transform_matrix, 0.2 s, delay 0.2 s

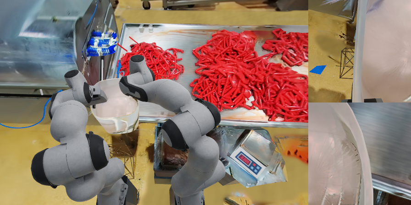R 514 74 295, -3 9 -100, 22 -97 -10, 4. L 405 338 297, -7 -6 -100, 21 -98 5, 4. Camera -149 -47 1242, 52 2 -85, 0 -100 -2
right matrix: 0.976 0.215 -0.025 0.514 0.217 -0.972 0.092 0.074 -0.005 -0.095 -0.995 0.295; gripper: 0.004
left matrix: 0.974 0.214 -0.072 0.405 0.209 -0.976 -0.064 0.338 -0.084 0.048 -0.995 0.297; gripper: 0.004

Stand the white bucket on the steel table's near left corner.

right matrix: 0.972 0.236 -0.016 0.588 0.236 -0.968 0.080 0.050 0.003 -0.081 -0.997 0.292; gripper: 0.000
left matrix: 0.968 0.241 -0.077 0.467 0.234 -0.969 -0.084 0.310 -0.094 0.063 -0.994 0.290; gripper: 0.000
